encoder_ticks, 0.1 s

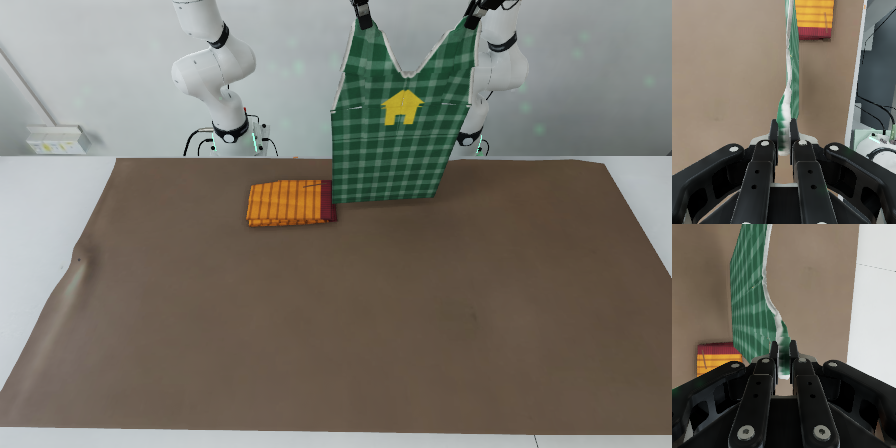R joints 33 -9 12 -79 0 96 -51, 381 7 551, 32 30 -90, 93 7 35, 12. L joints -2 -19 -16 -79 -20 72 64, 373 194 551, 10 -27 -96, -99 -8 -8, 12. Camera 1052 -40 879, -59 0 -81, -1 100 1
2420,1944,2190,1154,2045,3141,1471,12,2024,1833,1871,1147,1823,2872,2778,12

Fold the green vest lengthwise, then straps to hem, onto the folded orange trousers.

2420,1944,2190,1154,2045,3141,1471,0,2024,1833,1871,1147,1823,2871,2777,0
